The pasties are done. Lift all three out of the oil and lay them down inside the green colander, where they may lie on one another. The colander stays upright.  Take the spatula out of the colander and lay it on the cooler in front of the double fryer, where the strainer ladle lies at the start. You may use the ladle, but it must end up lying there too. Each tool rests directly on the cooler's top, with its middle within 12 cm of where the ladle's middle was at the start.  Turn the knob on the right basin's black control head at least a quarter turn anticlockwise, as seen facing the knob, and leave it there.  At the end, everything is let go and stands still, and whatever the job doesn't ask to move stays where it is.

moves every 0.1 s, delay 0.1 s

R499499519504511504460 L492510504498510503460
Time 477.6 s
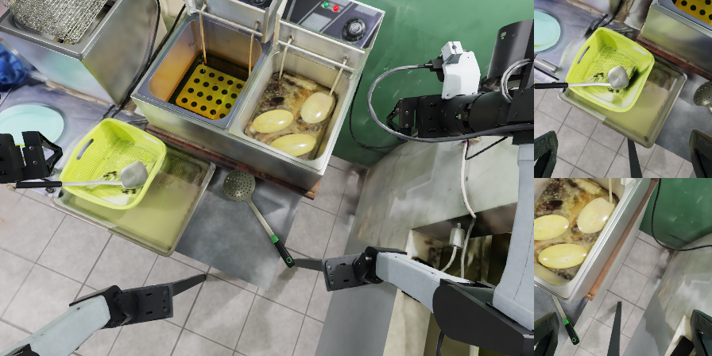C573 R577608313494588547599500513098 L407608291495588547599499511098

R498498538508522509460 L484520508497519506460
R494501562512534514468 L472537512493527508473
R489504578514541518489 L464548515491532509495
R487507587515545520494 L458556516489537510500
R487507590515548521500 L455560516488539510500
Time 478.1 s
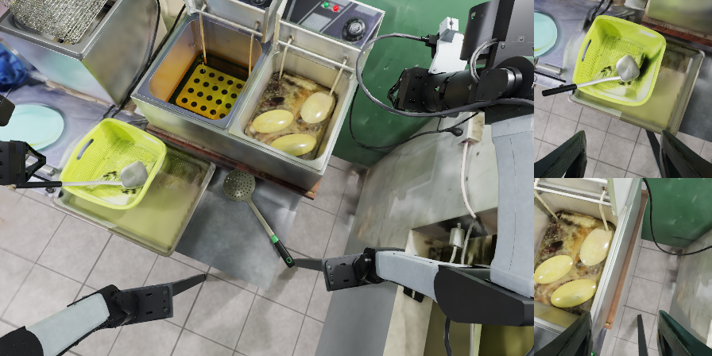C573 R573610329498585553598512486049 L397620292498592538599506491056

R488504590516549520500 L453561516488540510500
R488499589518549520500 L452562515487540509500
R489498584517546518500 L450563513487540509500
R489500579515544517500 L449562511486539510500
R491500564513535513500 L447558512487539510500
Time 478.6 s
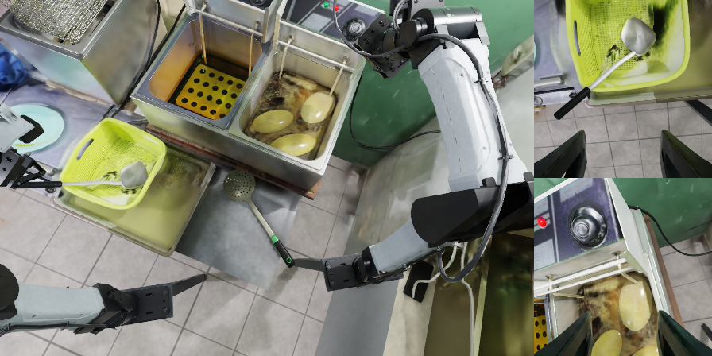C573 R565618363511579560573534441049 L378647297504598517585505448056

R493500548510526509500 L446555512487539511500
R498498524506516505500 L446556511486538510500
R502494511504509502500 L446558509484537509500
R504496501501505500500 L451555507485534507500
R503497499500503499500 L456551505485531506500
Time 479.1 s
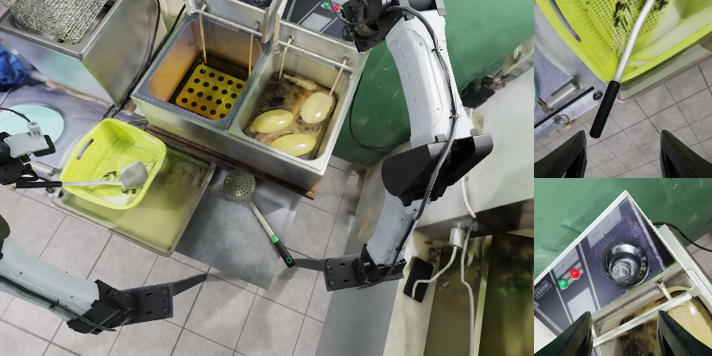C573 R561619379517575564554548430049 L357672304497600499554501416056

R503498500 L466541502488524504500
R503500500 L473533502490518503500
R503501500 L484520498493511501500
R502501501 L492510495495507499500
L498503493496504498500
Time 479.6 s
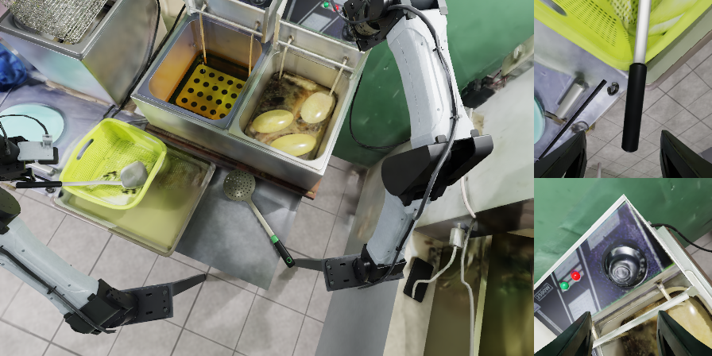C573 R562618379519574564552548430049 L346687307489599490532494405056

L499502493497502498500
L501503492497501498500
L502504492497500497500
L502504492497500497500
L503504493497500497500
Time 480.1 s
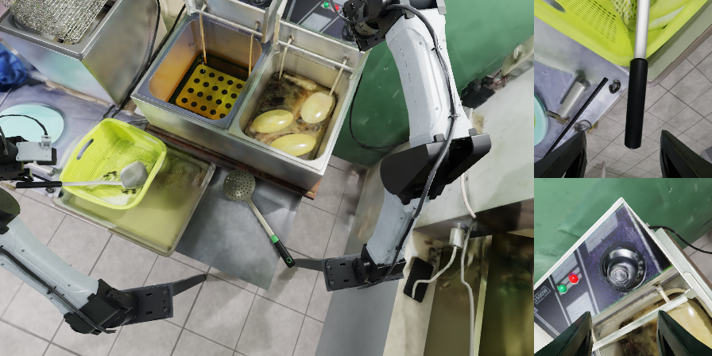C573 R562619379520574564552547429049 L345687307489599490530494405056

L503503496
L502500499
L501499500
hold
hold
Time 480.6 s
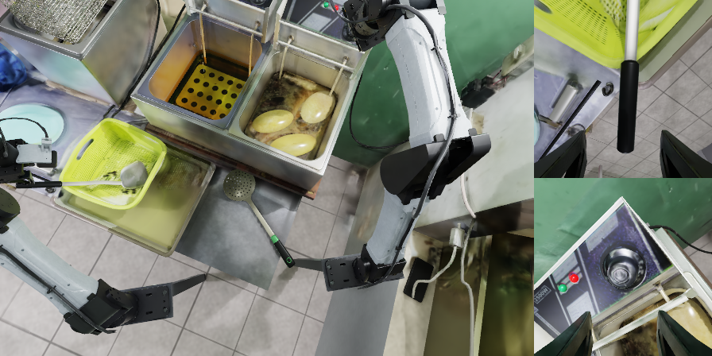C573 R562619379520574564552547429049 L345688305491599487529491405056

hold
R501507510502499500500 L495511501502500503500
R503515520504499500500 L490523502504501506500
R506526527503499500500 L490535498504501506500
R509537529 L489539495504500506500
R510538527499499500500 L489535496503500505500
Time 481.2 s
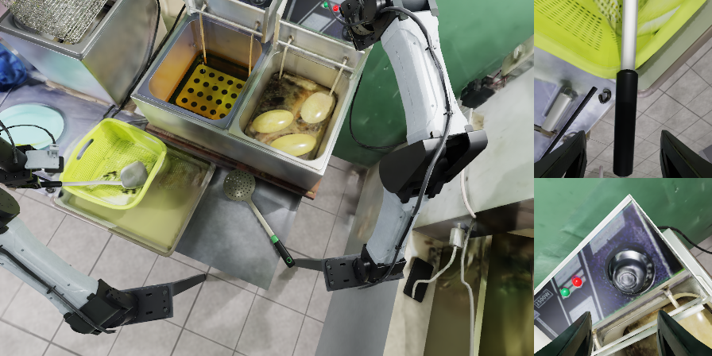C573 R562622383520573566552549430049 L346696304490599487529491405056

R512533524 L490532497502500504500
R508519517 L493523499
R504506510501498501500 L497514499501500501500
R501503504 L498507499
R501503503 L498504500
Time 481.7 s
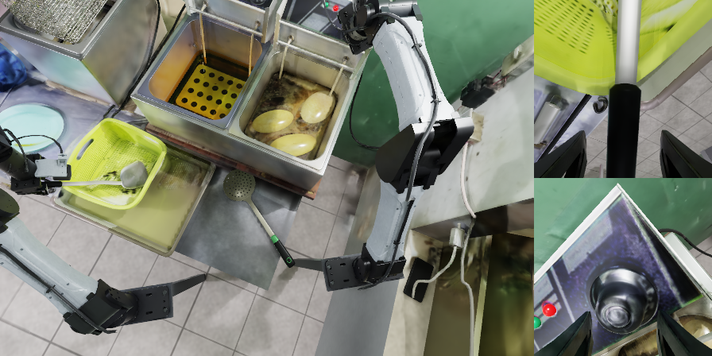C573 R565632389521574564552548429049 L344704302488598488529492405056

R501503502 L498504499
R501503501 L499504499
R501503501 L499504499500499501460
R501502501 L500503499500499500460
R501502501 L500502499500500500463
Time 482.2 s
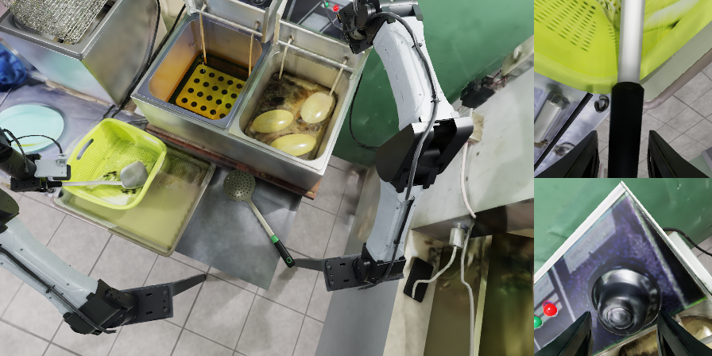C573 R565632390519574565553548430049 L344705302487598488529493405029

R501502501 L500502500500499500480
R501502500 L500502500500499500480
L500502500500500500481
hold
hold
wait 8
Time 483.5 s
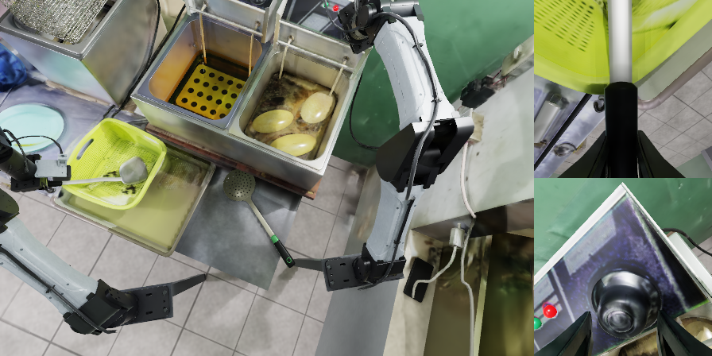C573 R565632390519574565553548430049 L344705302487598488529493405021

hold
hold
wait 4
R500501499500500499489
R500501499500500499489
R500500500500500500494
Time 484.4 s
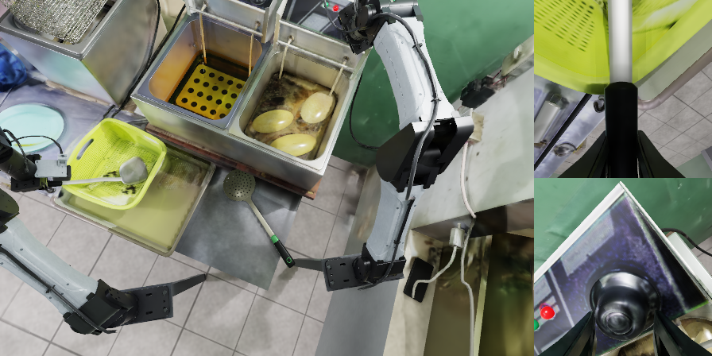C573 R565633390519574565553548430043 L344705302487598488529493405021

R499499500500500500495
R499499500500500500495
R499499500500500500495
R499499500500500500505
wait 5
R500500500496484486500
R500501500492469471500
R500501500488455459500
R499501500486448453500
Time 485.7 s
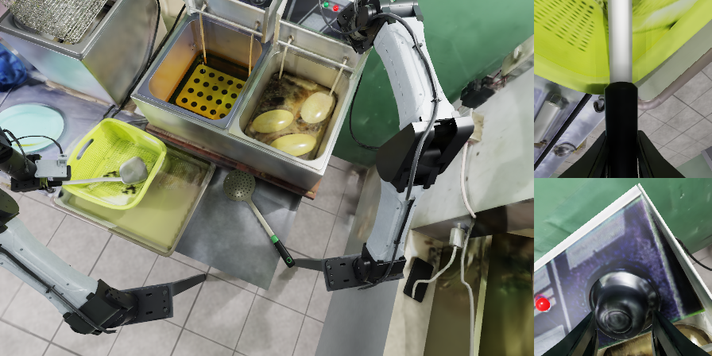C573 R565632390520574565569537437041 L344705302487598488529493405021

R500501500485445450500
R499501500484443449500
R499502500484442448500
R499502500484442448500
R499503501484441448500
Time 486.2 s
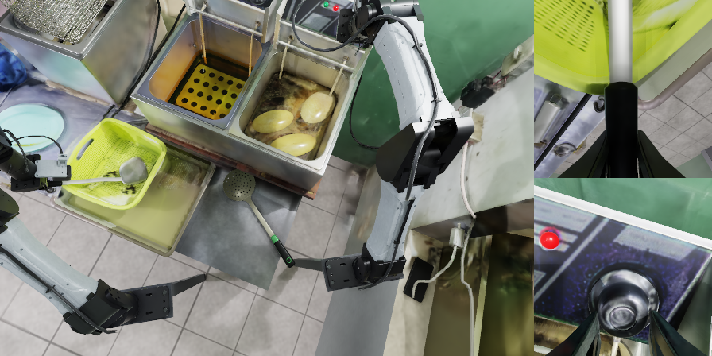C573 R566632389520574564598479494038 L344705302487598488529493405021

R498504501484441448500
R497504502484441449500
R497504502484441449500
R497506502488456463500
R497507502493472477500
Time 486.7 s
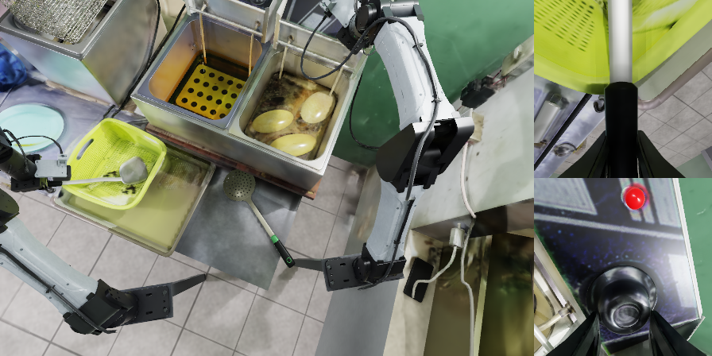C573 R567632389522574564551435557038 L344705302487598488529493405021

R496507502496484489500
R496507502498491495500
R496507502498494498500
R496507502499496500500
R500500500500500500500
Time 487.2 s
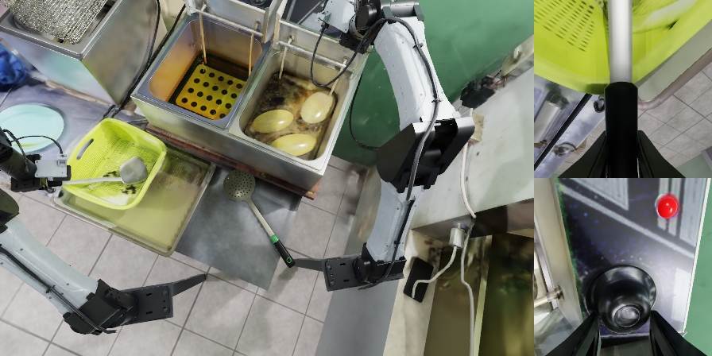C573 R567632389522573564530432567038 L344705302487598488529493405021

hold
hold
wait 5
R500499501501500500514 L507488497501499494490
R501498502501500500509 L513476495501498489490
R499488497504500498500 L508466497508489481490
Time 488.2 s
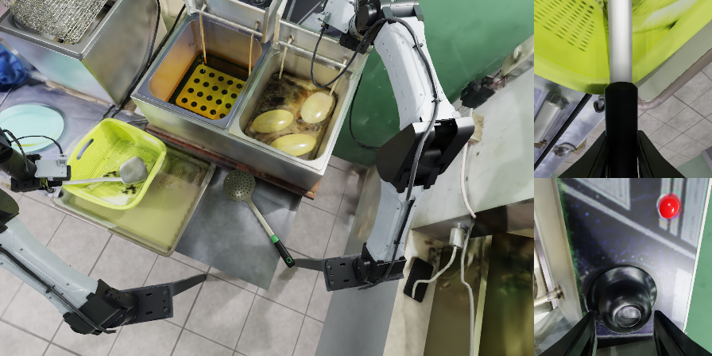C573 R567632389522573564530432567047 L344705302488599488529492405021

R498477492508501497500 L502456501514481475490
R495467482509500497500 L492453507522469477490
R493458471508499497500 L490456508524460479490
R484458458502494499500 L514466505521453484490
R479459450498491501500 L532468508518449490490
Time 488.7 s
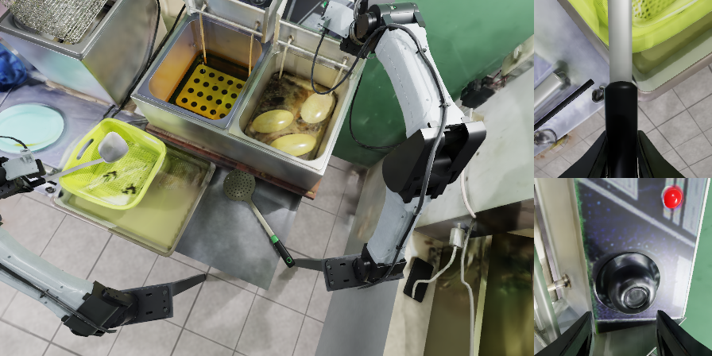C573 R566630384524572566528430566047 L338699298508600505557499418021

R473463439492487504500 L553465507515446495490
R468468431487484506500 L555456516515444502490
R461483430485481508500 L551453521515442507490
R455497432484480509500 L547457521515441509490
R451514435483479509500 L547464516513440508490
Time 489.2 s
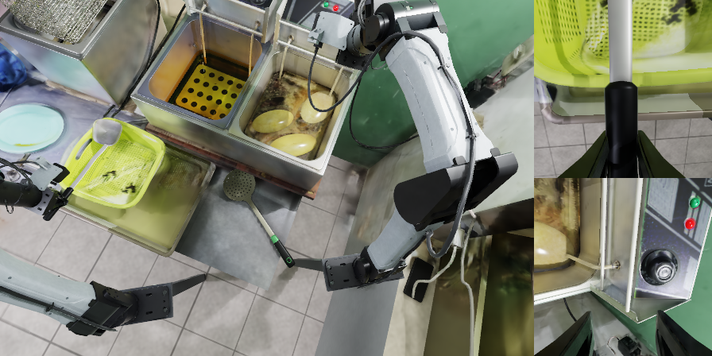C573 R555622364510580558520441578047 L366698289511599512594493468021

R449523438483479510500 L549469510511440507490
R448532443480476510540 L554473505510442507490
R448535447478473511540 L558474502510443507490
R453540465475470513527 L561476500511449507490
R458550480470468513507 L563478498511453507490
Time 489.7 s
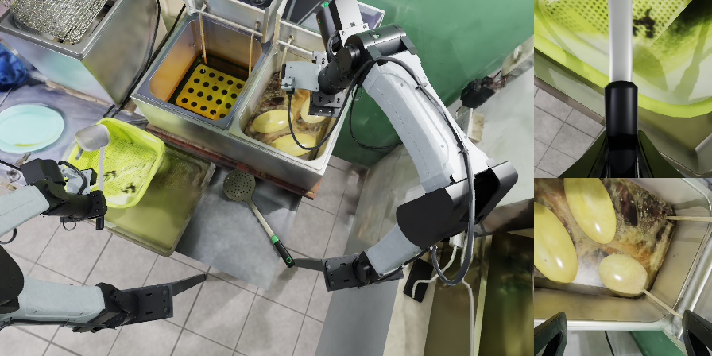C573 R536636343489594533501467594088 L396696282497599511596499528021

R469555503469470511500 L563481496511463506490
R478549517471474511500 L563483494511469505490
R486537525481480510500 L564485492511477504490
R490529524488485510500 L566487489510482503490
R492522510494490507500 L567488486509485502490
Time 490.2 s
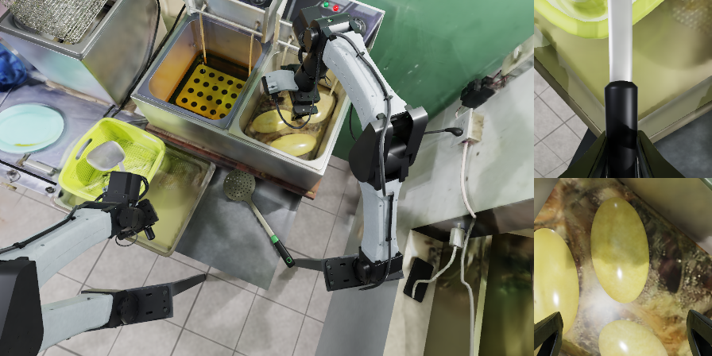C573 R525661352475597497475497597092 L428695274490599511585503552021

R494518501497494505500 L568489485509486502490
R498507491497497503500 L569492484509487501490
R498498493499498503500 L570495483508487501490
R497488497501498504500 L572498484508488500490
R496485499502498504500 L573501484509489500490
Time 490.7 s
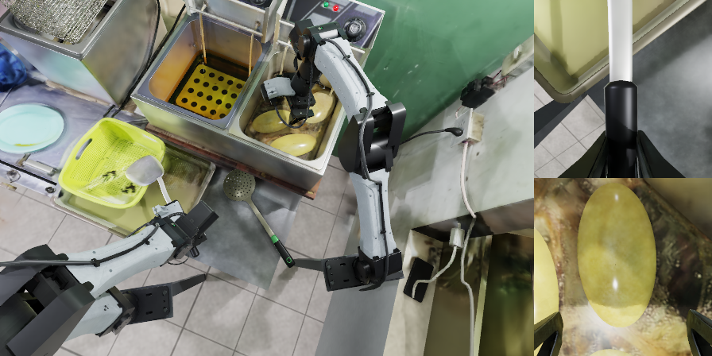C573 R525671353474596489470503595092 L458697263488598513585504552021

R496483499502498504500 L571505480508490500490
R496484499502498504500 L569508477507492500490
R497484499502499504500 L567509475507493501490
R496483499502499504500 L566510474506494501490
R497484499502499504500 L564509474505495501490
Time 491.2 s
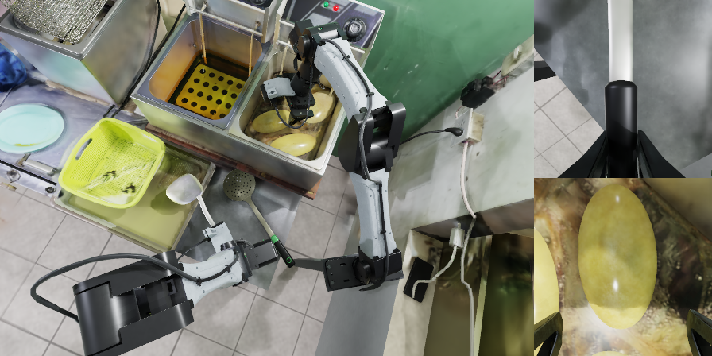C573 R524671353473596488470503595092 L489707251487598515585503553021

R498485499502499503500 L561508474505496501490
R499487499 L548503480504497501490
R501492499 L538499485504499501490
R502498499 L518491493503499502490
R502503499 L505487499503498503490
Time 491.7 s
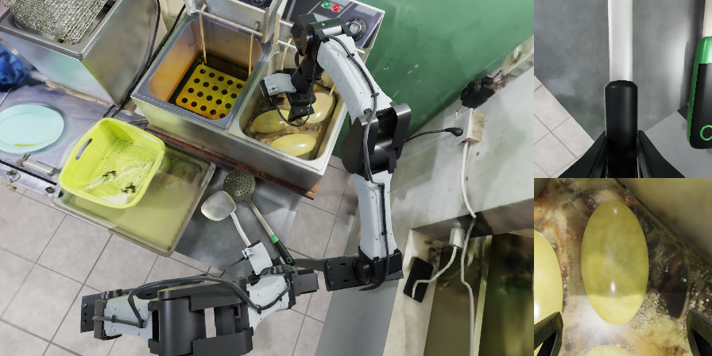C573 R523667353470595491468499595092 L512715240490598517585500553021

R502503499 L498485502503498503490
R501503500 L497485502503499503490
R501503500 L499485502503500502490
R501503501 L500485502503500502490
R501503501 L501485502503500502490
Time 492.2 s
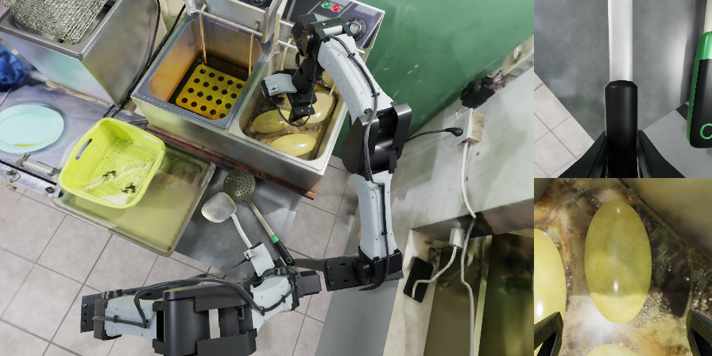C573 R524667353470595490468500595092 L512716240488598517584501554021

R500503501 L502486503
R500503500 L502489503
R500503500 L501491502
R500504500 L503493501
R500504500 L504495500
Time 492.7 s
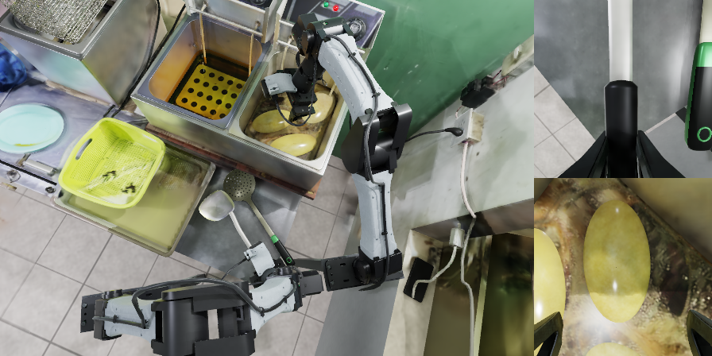C573 R524666353470595490468500595092 L512713241485597519584502555021

R500504500 L502498500
R500503500
R500503500
R500503500
R500503500
R500503500
R500502500
hold
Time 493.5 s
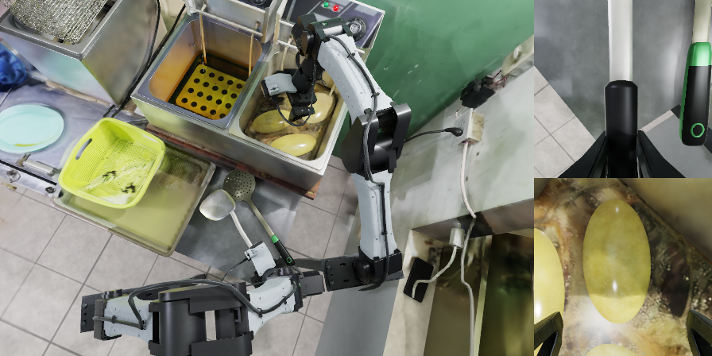C573 R524667353470595490468500595092 L512712241486597520584501555021

hold
hold
R498509500502499500500 L501511500500499498490
R496518502504498501500 L501521501500498496490
R496528500503498501500 L499532501500498497490
R496524503505498502500 L497540500
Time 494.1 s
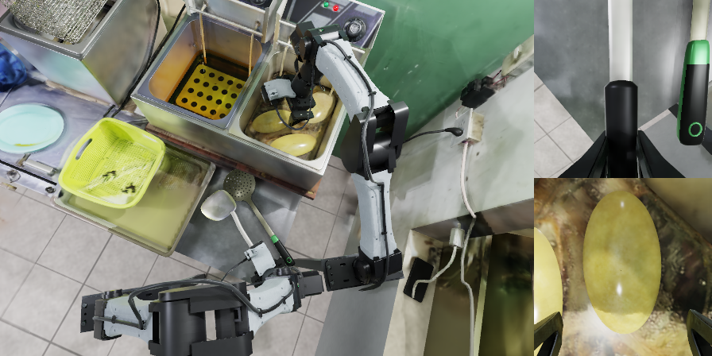C573 R524674351471595486468504595092 L513713241489597520584498555021

R496517506507499503500 L495544499
R496515506506499503500 L491544499499499503490
R492505504506499502500 L491537499499499503490
R489496501505499502500 L492532499499499503490
R488496498504499501500 L494524498
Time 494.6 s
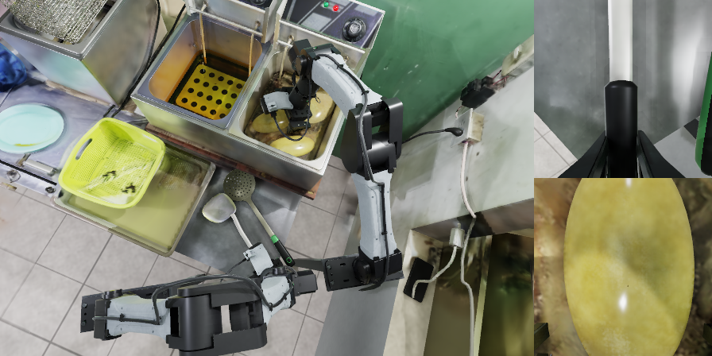C573 R524684351471595487468504595092 L512724241489597520583498555021

R486496496503499501500 L495518499
R489496496 L496513499
R492495496 L496512499
R495495496 L495512499499499503518
R496495496 L494512499499499503518
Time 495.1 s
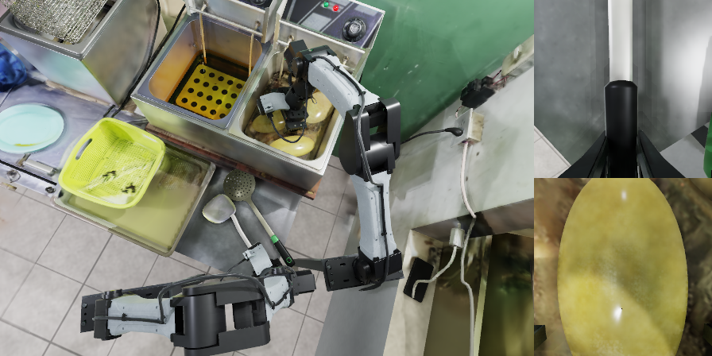C573 R522684351471595488467502594092 L512726241489597520583498555021

R496495496 L494511499499500503516
R496495496 L494508498
R497495497 L496505498
R497495498 L499502499
R499495500501500500493
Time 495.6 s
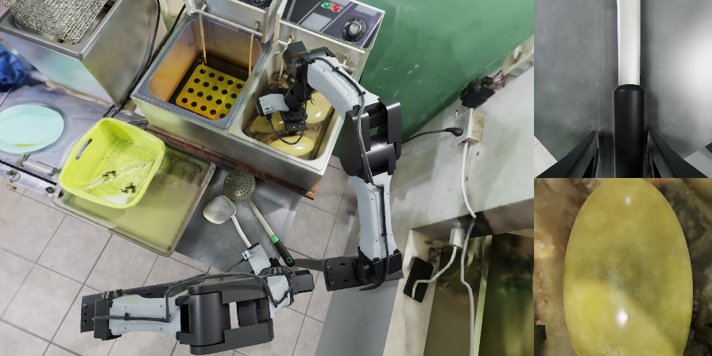C573 R521684350471595488467502594092 L511729241486597520583500555037

R500496501501500500493
R501496502501500500486
R501496502501500501486
R501496502501500500486
R501497501500500500486
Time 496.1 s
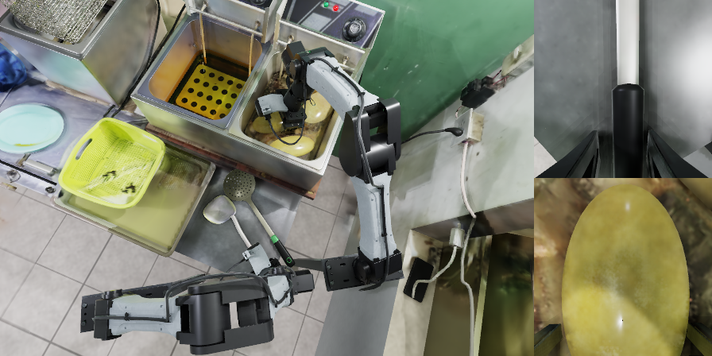C573 R520684349470595489467501594074 L511729241487597520583500555037

R501498501500500500486
R501498501500500500486
R501498501500500500486
R500498501500500500486
R500498501500500500493
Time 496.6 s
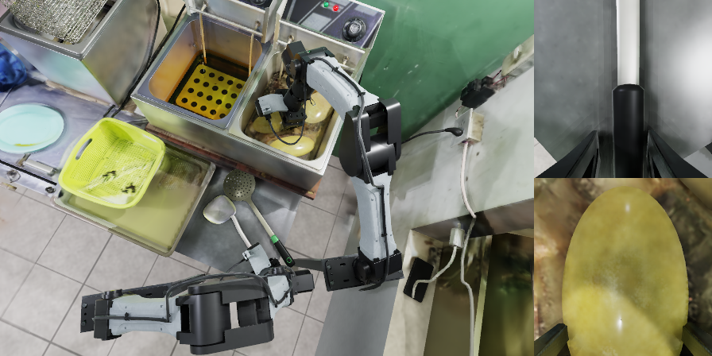C573 R521684349471595488467501594066 L511729241487597520583500555037

R500498501501500501493
R499498502501500501493
R499499502
R498499502
R499499502
R499499502
R499499502
R498499502
R498499502
R499499501
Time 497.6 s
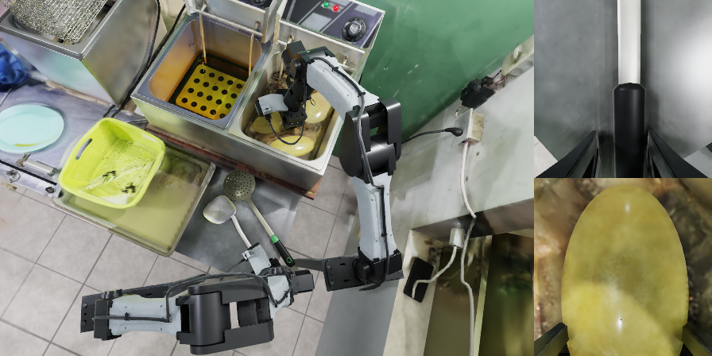C573 R521683349471595488467502594066 L511729241486597519583501555037

hold
R500488494499500500490 L496487500500500502500
R500478488497500499490 L493474499500500503500
R500462481496500499490 L497453501501500501500
R501451476494501499490 L505434503502501496500
R495439472491504501490 L504419511506503485500
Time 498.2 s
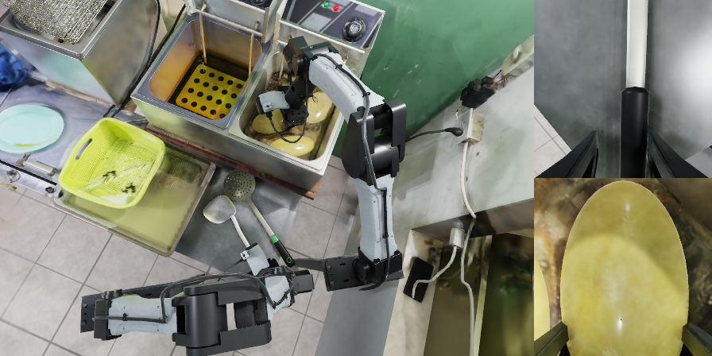C573 R521677348471595489467501594066 L509724240483597519583504555037

R490432468488507504490 L497414518510505477500
R481437464479516510490 L481417524513506473500
R475445460471524516490 L480420531516506469500
R472461461464529520490 L479423533517507467540
R471472465462531523490 L478423532517508467540
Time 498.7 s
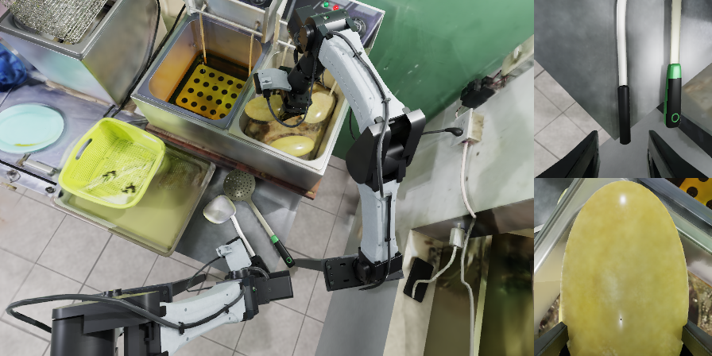C573 R515652341458589484480509598066 L500693245509596527584478550046

R470476469461531524490 L479424529517510466540
R470477473461532525490 L479425527516511466520
R470475481463533525490 L484424526516514463511
R470473485464533526490 L487423525515516462500
R471471487467530526490 L490419531519517460500
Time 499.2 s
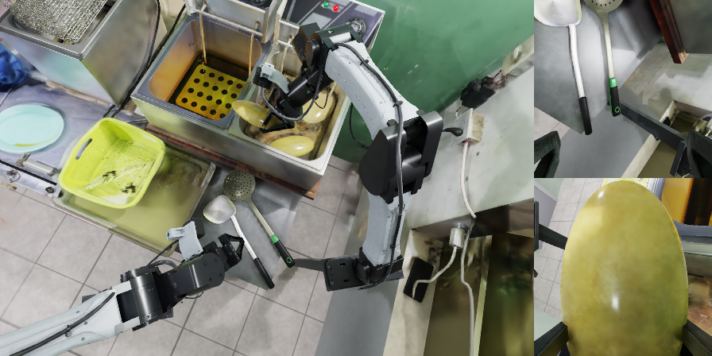C573 R506645328430565471510550586066 L486665256549577541568437538095

R473470488469528526490 L493415535522519458500
R474470488472525524490 L493416545526518460500
R476471489473524523490 L495416552529517461500
R474469491475524524490 L499426557530516465500
R474467493476524524490 L502434561530514468500
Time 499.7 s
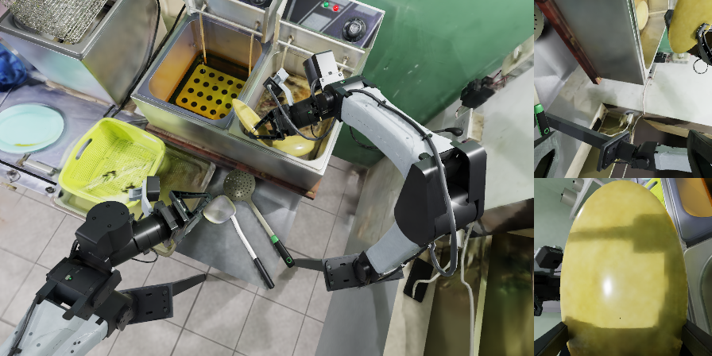C573 R501639318410539482524581553066 L474641279575540552532408525095

R476463494475527527490 L503441559529512472500
R477459491473529530490 L502440559529510474500
R477461487471532530490 L500439551528507479500
R478462484469534530490 L500444543525505483500
R480466480473530526490 L501453521521504489500
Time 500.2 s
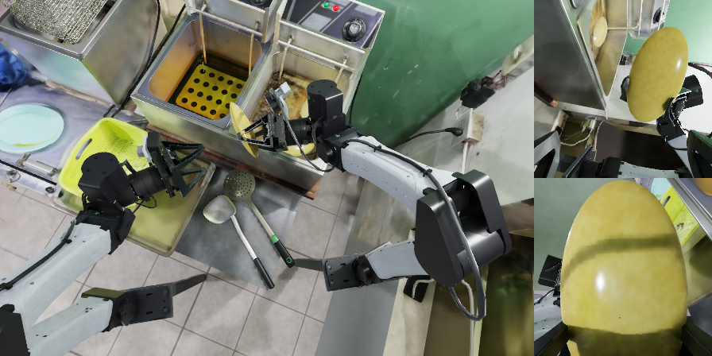C573 R494637312402521497520595522066 L473639304585516550507402518095

R482470479478525523490 L501463507517503494500
R489470493488519519490 L500468499515502496500
R496471512498515515490 L500472499513502497500
R502477520502512511490 L499473499513501497500
R503484515504509507490 L499474499512501498500
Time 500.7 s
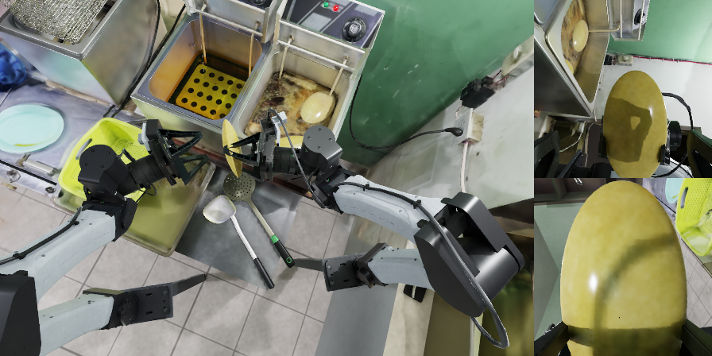C573 R488633302401508511508600494065 L474635308587508549502401512095

R503489511504507505490 L499475500512501498500
R503491510505506505490 L499476499512501498500
R502491508505504504490 L499476500511501498500
R501492505505503504490 L499479500510501498500
R500494503504501503490 L500483499508500499500
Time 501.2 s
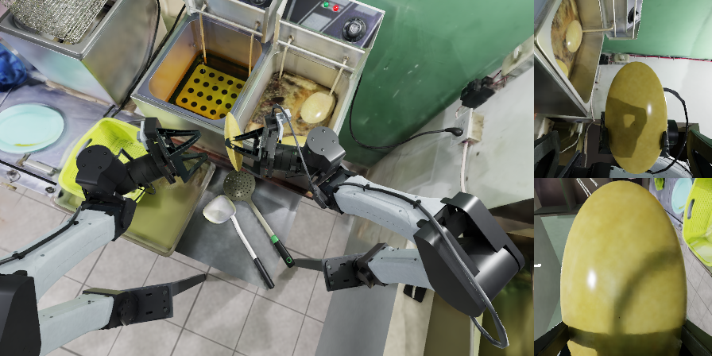C573 R488630305402504517504600494065 L473633308587505549501400508095

R500497501503500502490 L500488499505500499500
L500494499
R499504500
R499506500 L500503500
R499505499 L500503500
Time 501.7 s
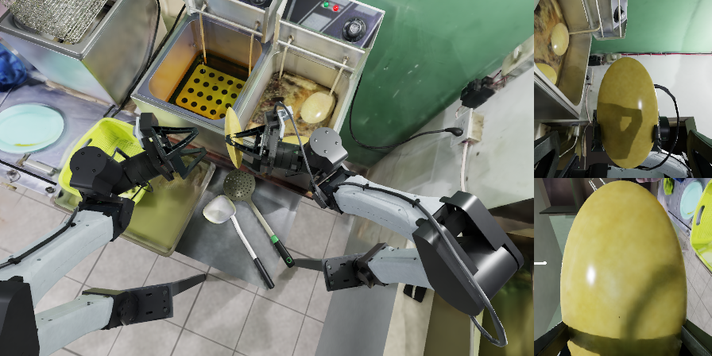C573 R488628306402501519500600498065 L473628308587500549500400501095

R500503499 L500503500
L500503501
L500503500
L500503500
L500503500
L500503500
L500503500
L500503500
L500503500
L500503500
L500503500
L508503508498498501500
L515503516498496501500
L526501523498496501500
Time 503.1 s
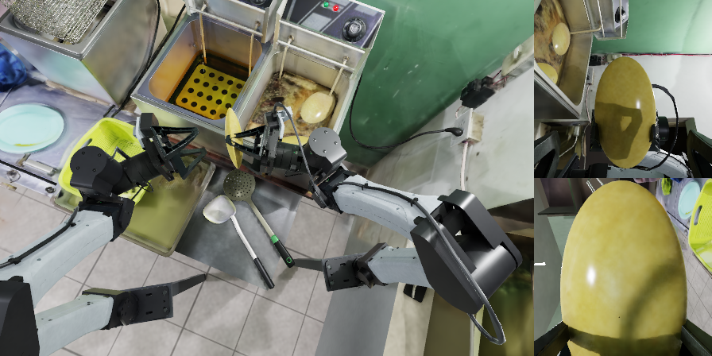C573 R488629306402501519501600498065 L474629308587501549500400503095

L532499527499497501500
L532498527500497501500
L530498526500497501500
L526499516500497500500
L523500508
